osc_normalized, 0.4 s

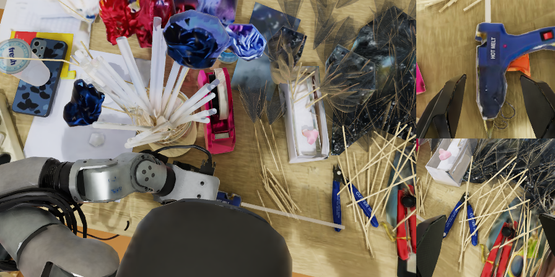R 179 -333 185, 67 45 -58, 54 -84 -3, 82. L 142 40 59, -3 -59 -81, -100 3 2, 50. Camera 108 21 708, 21 5 -98, 23 -97 0

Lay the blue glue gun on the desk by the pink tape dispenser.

[0.000, 0.000, 0.000, 0.000, 0.000, 0.000, -1.00, 0.003, 0.000, 0.001, 0.000, 0.000, 0.000, -0.25]
